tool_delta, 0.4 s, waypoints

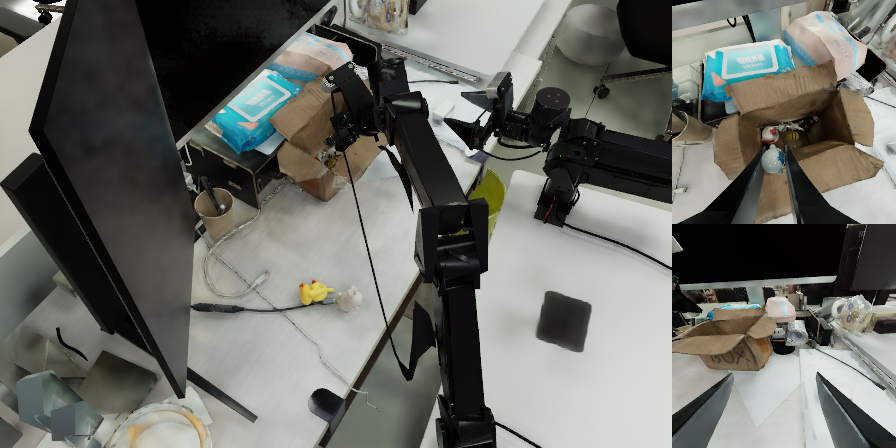R 255 836 913, -87 9 49, 50 4 87, 87. L 12 792 821, -49 66 57, 75 -1 66, 21. Camera 990, 0 81 59, 100 0 0

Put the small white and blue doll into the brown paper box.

R500500500 L489512564499500503479
